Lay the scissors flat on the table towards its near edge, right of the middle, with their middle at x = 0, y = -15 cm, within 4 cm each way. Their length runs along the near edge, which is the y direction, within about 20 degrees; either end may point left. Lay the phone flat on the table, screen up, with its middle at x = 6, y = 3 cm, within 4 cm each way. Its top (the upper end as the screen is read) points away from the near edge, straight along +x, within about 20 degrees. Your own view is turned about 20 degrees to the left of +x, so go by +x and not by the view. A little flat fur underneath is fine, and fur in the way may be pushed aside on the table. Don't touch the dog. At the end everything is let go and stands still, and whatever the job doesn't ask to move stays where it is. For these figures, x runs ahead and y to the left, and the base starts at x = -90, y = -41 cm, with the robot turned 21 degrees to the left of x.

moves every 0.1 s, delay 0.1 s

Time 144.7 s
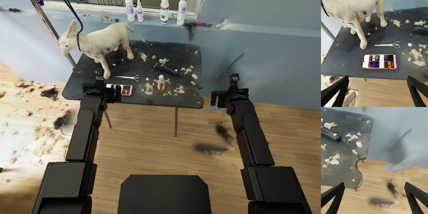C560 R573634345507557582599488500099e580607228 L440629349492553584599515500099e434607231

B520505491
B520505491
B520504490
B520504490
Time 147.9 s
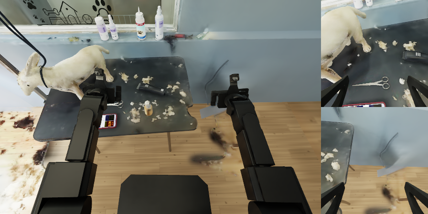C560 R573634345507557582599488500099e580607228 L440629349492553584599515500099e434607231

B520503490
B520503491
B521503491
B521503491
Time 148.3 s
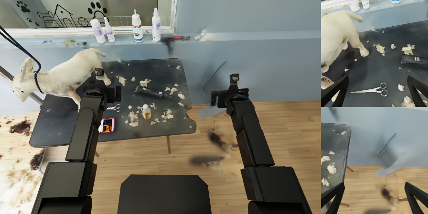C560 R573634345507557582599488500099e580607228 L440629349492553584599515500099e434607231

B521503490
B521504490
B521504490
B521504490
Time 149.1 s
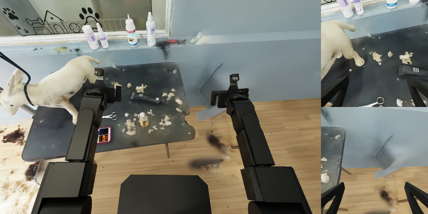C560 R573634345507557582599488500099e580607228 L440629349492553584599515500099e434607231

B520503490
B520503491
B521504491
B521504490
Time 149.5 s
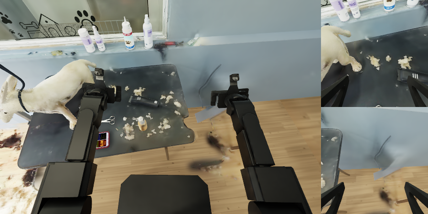C560 R573634345507557582599488500099e580607228 L440629349492553584599515500099e434607231

B521504490
B521503490
B521503491
B521503491
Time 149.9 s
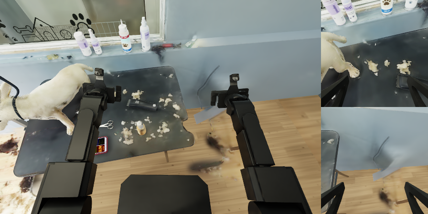C560 R573634345507557582599488500099e580607228 L440629349492553584599515500099e434607231

B521503491
B516503493
B511502496
B506501498
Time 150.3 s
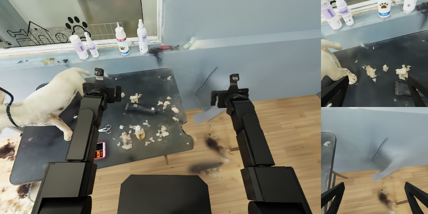C560 R573634345507557582599488500099e580607228 L440629349492553584599515500099e434607231

hold
hold
hold
L498502497497504502460
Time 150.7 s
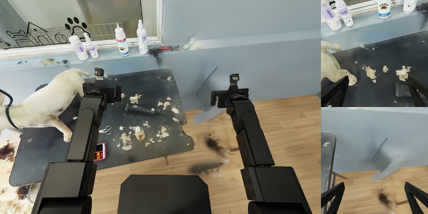C560 R573634345507557582599488500099e580607228 L440629349492553584599515500099e433607231

L496504494494507503460
L489504489491512506460
L488504486489516509474
L486504485488518510489
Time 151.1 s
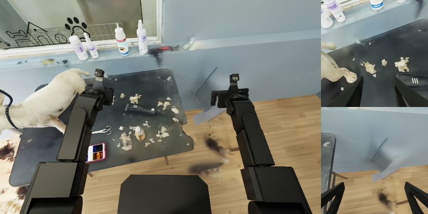C560 R573634345507557582599488500099e580607228 L439631346500562578597519485045e426604231

L488507483486520510500
L486509483486520511500
L484511482486519510500
L484511484486518510500
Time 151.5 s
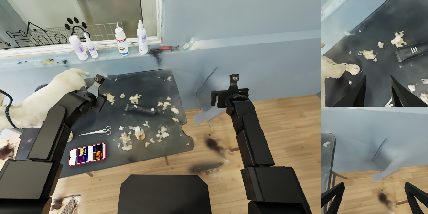C560 R573634345507557582599488500099e580607228 L435636337511578562585525453039e410597232

L483514483486518510500
L484516482485518509500
L482518481485518510500
L481519481486518510500
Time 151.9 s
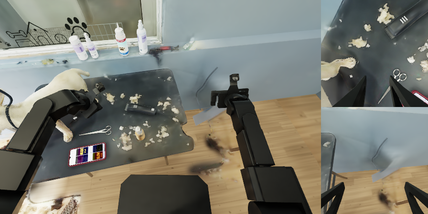C560 R573634345507557582599488500099e580607228 L430641329514590542564523427039e400588237

L481521480485517510500
L480524479485516510500
L481526480486516509500
L480531480486516509500
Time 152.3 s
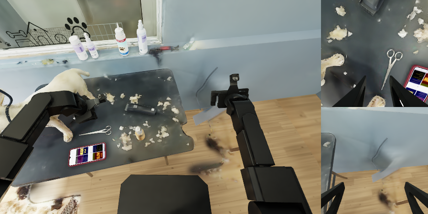C560 R573634345507557582599488500099e580607228 L425649321511597520540514409039e394582244

L481534481486515509500
L485536485488512508500
L488538488491509506500
L494534491494504503500
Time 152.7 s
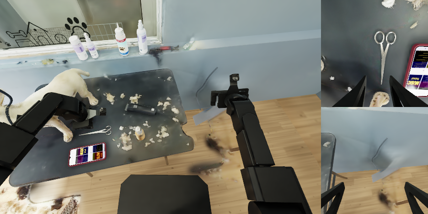C560 R573634345507557582599488500099e580607228 L417662314502600503519503402039e395578252

L500529494497501501500
L500516497
L500506498
hold
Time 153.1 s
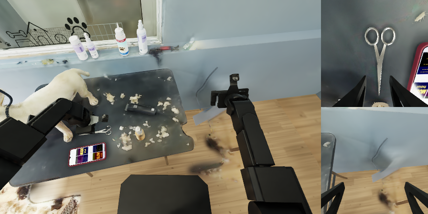C560 R573634345507557582599488500099e580607228 L417671312501600500517500401039e397579256

hold
hold
hold
hold
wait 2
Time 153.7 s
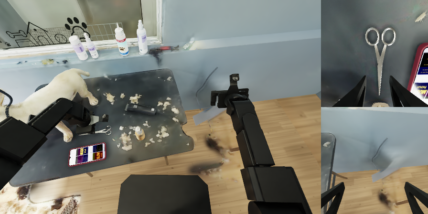C560 R573634345507557582599488500099e580607228 L417671312501600500517500401039e397579256

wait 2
L500502499
L500503497500499500500
L501505495
L502506493499498499500
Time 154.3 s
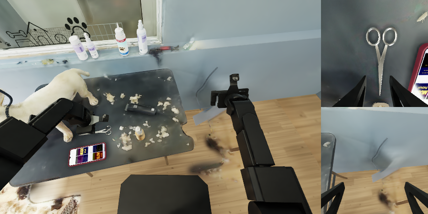C560 R573634345507557582599488500099e580607228 L417671313500600500517500401039e398579256

L501507495
L501508496
L499509496
L500510496
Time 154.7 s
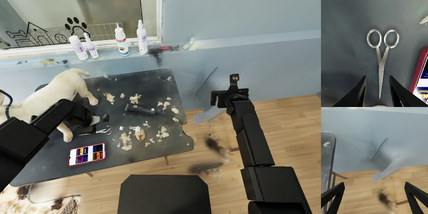C560 R573634345507557582599488500099e580607228 L417673313500600500519500402039e398580257

L500510496
L500510495
L499507497
L499505499
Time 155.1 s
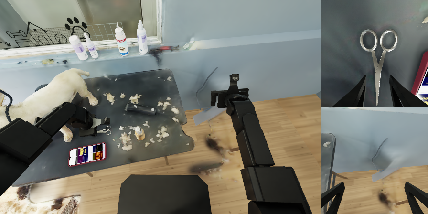C560 R573634345507557582599488500099e580607228 L417677311500600499519499402039e400581257

L500504500
L501504500
L500500500
hold
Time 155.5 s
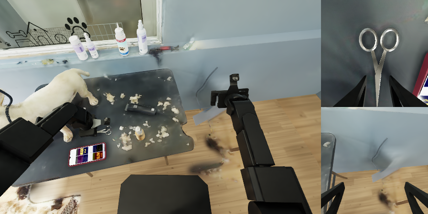C560 R573634345507557582599488500099e580607228 L417677311501600499519499402038e400581258

L500499500
hold
L500499500500500500462
L500499500500500500462
L501499500501500499476
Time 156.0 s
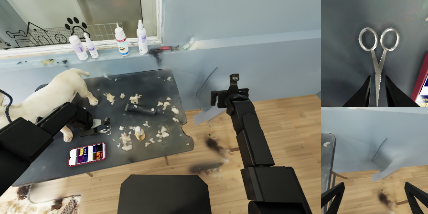C560 R573634345507557582599488500099e580607228 L417677311500600499518499402019e400581258

L501500500501500499487
L499500499500500500487
L500499500500500500487
L500493500
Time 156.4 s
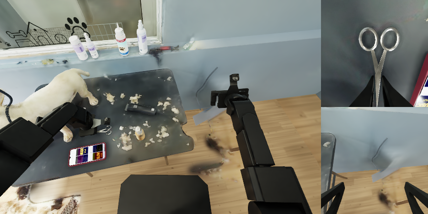C560 R573634345507557582599488500099e580607228 L417677311500600499519499402014e400580258

L501486500
L501474503
L495469501
L495480501
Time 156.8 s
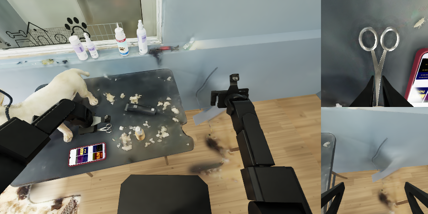C560 R573634345507557582599488500099e580607228 L418671311500600498518498402014e398580256

L498492502
hold
L499500498
hold
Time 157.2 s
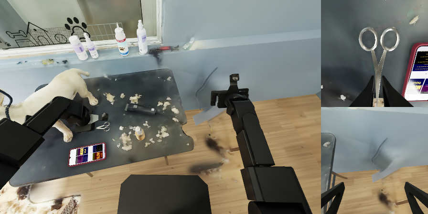C560 R573634345507557582599488500099e580607228 L418667312500600499517499402013e396579254

hold
hold
hold
hold
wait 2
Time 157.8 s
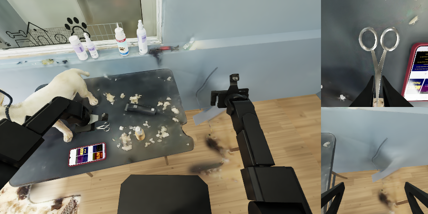C560 R573634345507557582599488500099e580607228 L417667312500600500518500402013e396579254

hold
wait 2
L508499492
L516498483
L532498471
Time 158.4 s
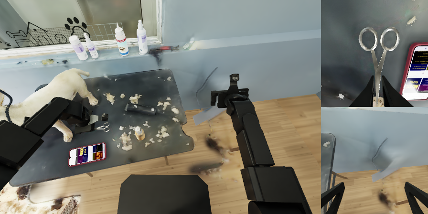C560 R573634345507557582599488500099e580607228 L418667310500600499519499402013e396580251

L543497465501503499490
L553496467502504498490
L561496470501503497490
L563497476502502496490
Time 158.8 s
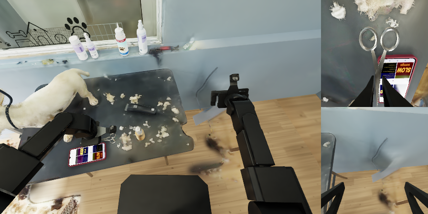C560 R573634345507557582599488500099e580607228 L431666295497600498518499402013e397586239

L559499479502502496490
L553500483501502497490
L553502486500502497490
L550504489
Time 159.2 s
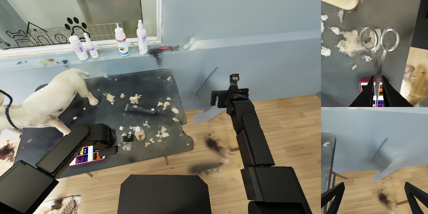C560 R573634345507557582599488500099e580607228 L449665288498600500518501402013e405593232

L548507488
L542509490
L538511493
L531515495
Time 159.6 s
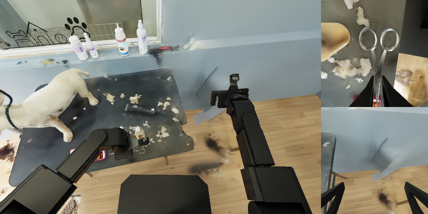C560 R573634345507557582599488500099e580607228 L466667285501600501517501401013e414599231

L524518496
L516519497
L512519498
L508516499
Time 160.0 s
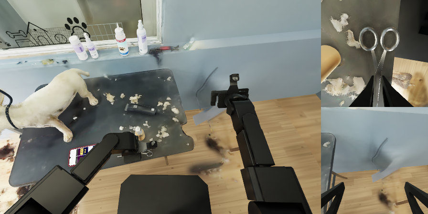C560 R573634345507557582599488500099e580607228 L472673283501600500517500401013e419601232

L506512501
L505506502
L506503502
L507501502
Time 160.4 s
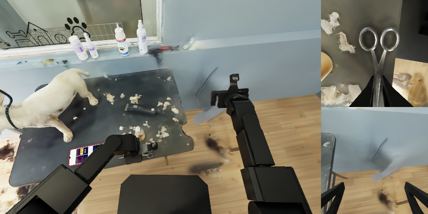C560 R573634345507557582599488500099e580607228 L472677282501600499517499401013e420602233

L507501502
L506501503
L507501502
L505501502
L502501501
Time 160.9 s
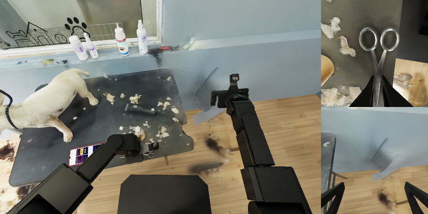C560 R573634345507557582599488500099e580607228 L473677283501600499516499401013e421602233

hold
hold
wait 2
L500500500500500500519
L500500500500500500519
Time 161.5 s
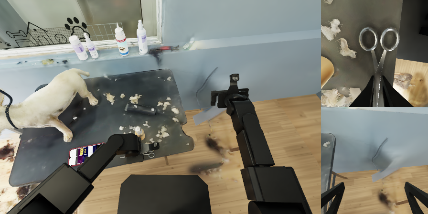C560 R573634345507557582599488500099e580607228 L473677283501600499516499401014e421602234

L500499500500500500516
L500498500
L499487499
L496476499
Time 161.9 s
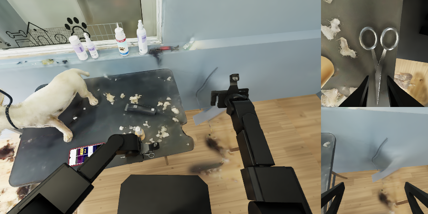C560 R573634345507557582599488500099e580607228 L473677282500600499516499401030e420602233

L479468499
L455467499
L431478495501497502540
L427486497501497502540
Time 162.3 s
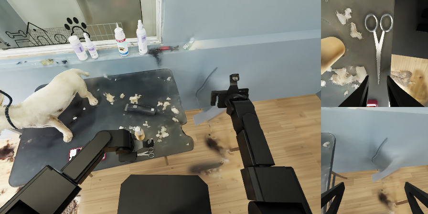C560 R573634345507557582599488500099e580607228 L461665283501600500515499401043e411597230

L428493497501497502540
L427496497500497502536
L428500497499497502525
L427504499499497503511
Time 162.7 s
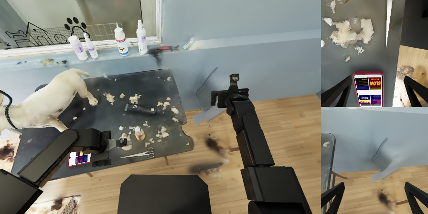C560 R573634345507557582599488500099e580607228 L440663283503600501517500401093e397587227

L434511499499497504500
L443514499499497503500
L463518498499498502500
L474519500499498503500
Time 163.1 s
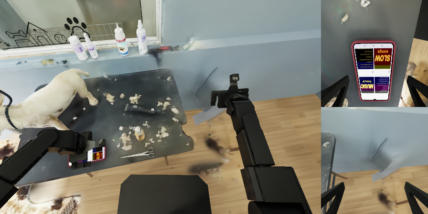C560 R573634345507557582599488500099e580607228 L419668283502600501519500402098e389580227

L489512499
L492504497
L498501498
L499500498
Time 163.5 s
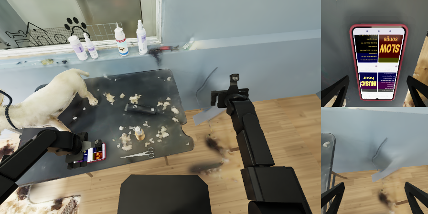C560 R573634345507557582599488500099e580607228 L414671283500600500520500402098e389579229

L499500498
hold
hold
L498500499
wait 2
L499504499
L499506499499500499500
L497507498
L497506501
L499507503
